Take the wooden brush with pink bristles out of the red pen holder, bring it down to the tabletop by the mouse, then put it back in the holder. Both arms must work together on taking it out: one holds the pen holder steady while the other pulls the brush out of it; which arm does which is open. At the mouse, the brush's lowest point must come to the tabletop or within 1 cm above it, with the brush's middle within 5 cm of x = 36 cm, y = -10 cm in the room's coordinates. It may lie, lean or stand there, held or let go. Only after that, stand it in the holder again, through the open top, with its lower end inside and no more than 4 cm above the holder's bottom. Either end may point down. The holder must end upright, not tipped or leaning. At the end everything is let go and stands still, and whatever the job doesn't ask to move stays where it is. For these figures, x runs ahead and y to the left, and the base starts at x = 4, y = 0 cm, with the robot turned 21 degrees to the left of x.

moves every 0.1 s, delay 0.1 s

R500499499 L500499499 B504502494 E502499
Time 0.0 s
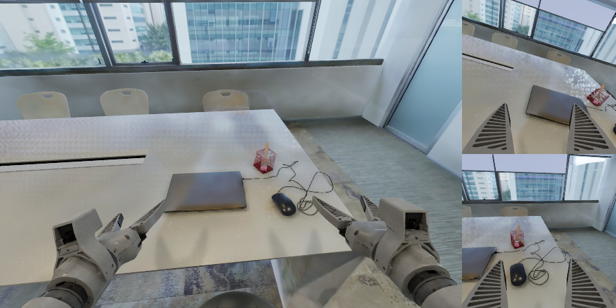C536 R574603340501533594600498500118e553565176 L441608335498538592595473514119e459562173 E500536

B508504489
B511506484
B514507481
B516509481
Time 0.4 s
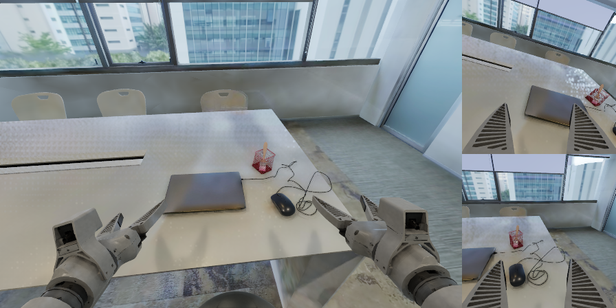C536 R574602340501533594600498499118e552565176 L441608335498538592595473513119e458562173 E500536

B517509481
B517509481
B517510481
B517510480
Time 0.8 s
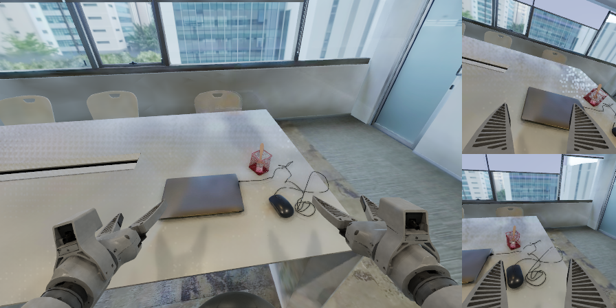C535 R574601342500533594600498501118e554563178 L441606336497538592595473514119e460561174 E500536

B516510481
B516510481
B516509481
B516509481
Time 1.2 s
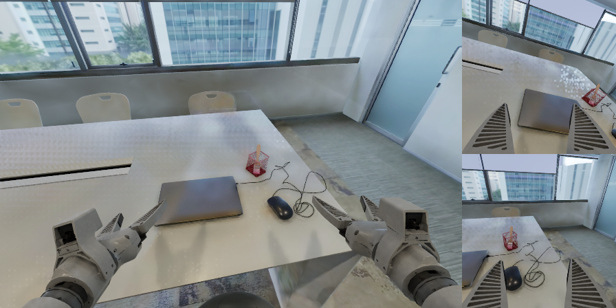C536 R571600338501533594600498500118e550563175 L438606333498538592595473513119e456560172 E500536

B517509481
B517509481
B517510481
B517510481
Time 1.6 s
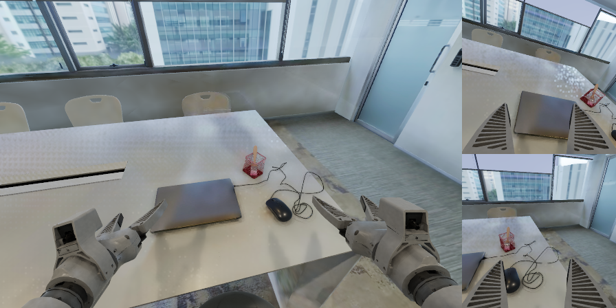C534 R571597340502533594600498499118e548560177 L438602337499538592595473513119e454557174 E500536

B516510481
B516510481
B516509480
B516509481
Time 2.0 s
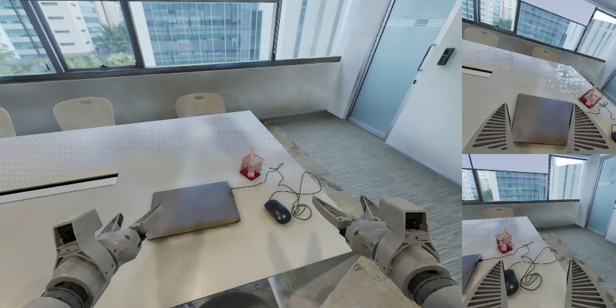C536 R571600340501533594600498499118e549562177 L438605336499538592595473513119e455559174 E500536

B517509481
B517510481
B517510481
B516510481
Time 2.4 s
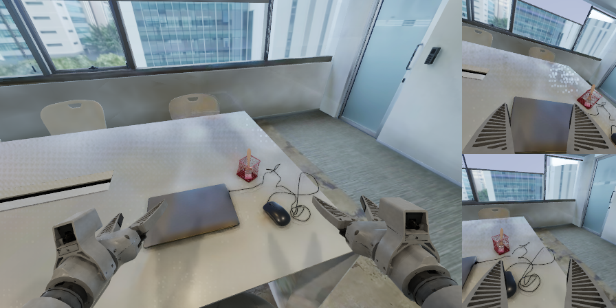C535 R573600333502533594600498499118e550562169 L440605330499538592595473512119e456559167 E500536

B516510481
B516509481
B516509480
B516509480
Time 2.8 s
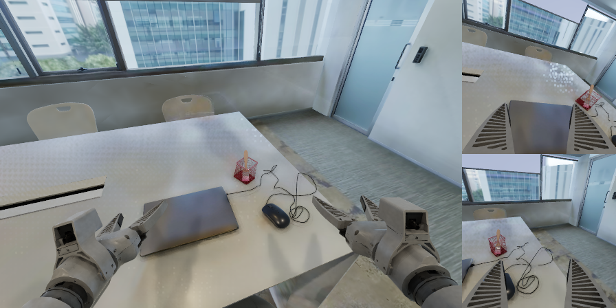C535 R571600338501533594600498500118e550563174 L438606333498538592595473514119e456560171 E500536

B516510481
B516510481
B513508487
B509506492
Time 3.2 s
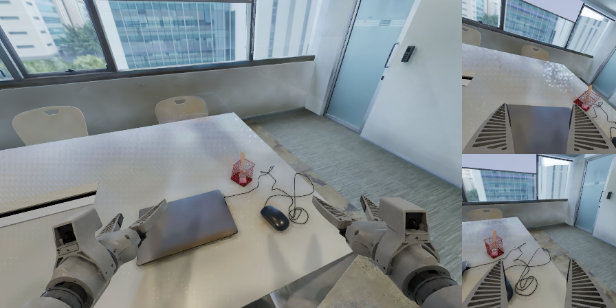C535 R569600336502533594600498498118e546562173 L436605333499538592595473512119e452559171 E500536

B505504496
hold
hold
hold
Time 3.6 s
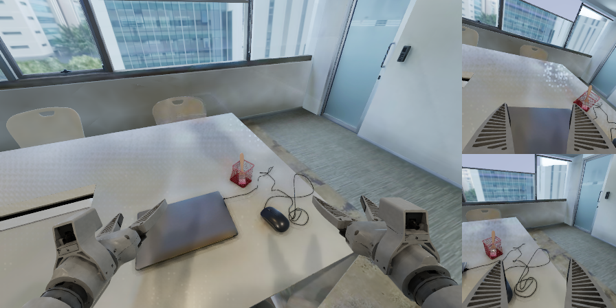C536 R572600338501533594600498499118e551564175 L439606333498538592595473513119e456561172 E500536

hold
R493502508500499501495 L508503508501504502500
R485505516500497501495 L515507516501508504500
R478505525500496501489 L522509523501511505500e457530517
R477505528500496501489 L526509526502513505500e452531522
R480502526501497501489 L525508524502512505500
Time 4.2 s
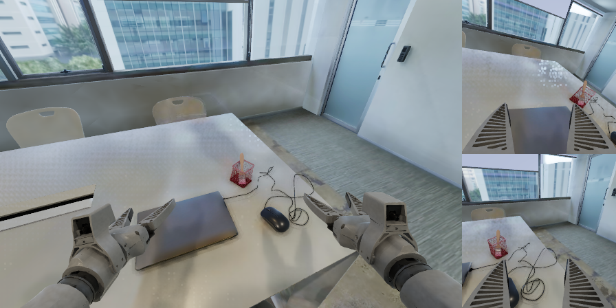C536 R566603344497534594600500504107e553572180 L445609339506538592597477503119e447568176 E500536

R480503526501497501489 L524507524502512505500
R478505528501496501489 L525508525502513506500
R480503526501496501489 L521507524502512506500
R480503527500496501489 L521507524501511506500
